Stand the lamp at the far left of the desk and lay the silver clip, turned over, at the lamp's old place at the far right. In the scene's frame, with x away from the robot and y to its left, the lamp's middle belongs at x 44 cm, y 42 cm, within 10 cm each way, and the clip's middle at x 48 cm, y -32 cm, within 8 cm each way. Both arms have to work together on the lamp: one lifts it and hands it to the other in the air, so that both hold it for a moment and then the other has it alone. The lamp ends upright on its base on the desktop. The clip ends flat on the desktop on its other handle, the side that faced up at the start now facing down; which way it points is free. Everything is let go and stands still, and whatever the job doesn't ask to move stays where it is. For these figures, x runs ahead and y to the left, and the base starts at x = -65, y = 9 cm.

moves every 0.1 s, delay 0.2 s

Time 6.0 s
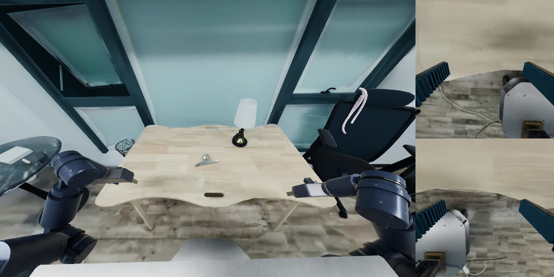C540 R602639314499595531600500503092e635618261 L386640331498596528600501504092e368619271 E500541

B518489500
B518489500
B519489500
B519489500
B519489500
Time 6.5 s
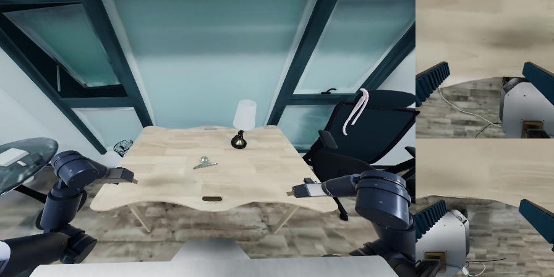C541 R608643315499595531600500503092e642621262 L391644330498596528600501505092e374623270 E500541

B519489500
B519489500
B518489500
B518489500
B518489500
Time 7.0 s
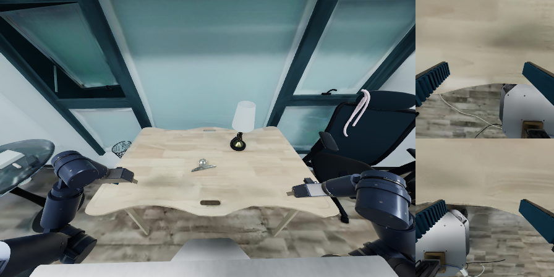C541 R608649314499595531600500503092e641628261 L391651331498596528600501505092e374630271 E500541

B519490500
B519490500
B519490500
B519489500
B518489500
